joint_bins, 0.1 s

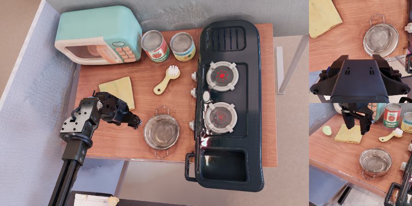R joints 1 -4 23 -3 67 12, 272 1 132, 3 -4 -100, -19 -98 3, 39. Camera 148 -258 741, 26 29 -92, 8 -96 -28

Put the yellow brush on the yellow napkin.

124 142 117 129 127 132 194
